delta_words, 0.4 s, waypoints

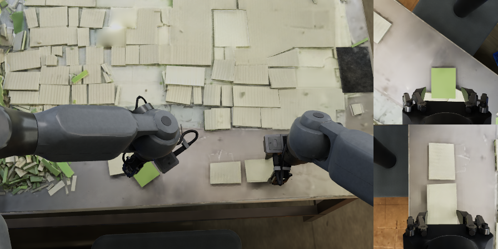R 214 1222 285, -14 99 -1, -5 0 100, 60. L -108 1182 288, -13 99 0, -78 -10 -62, 73. Camera 1251, 0 95 32, 100 0 0

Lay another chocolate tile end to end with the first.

R left 5 down 13 away 1 tipleft 1 close 15 L down 24 near 5 tipaway 0 open 1
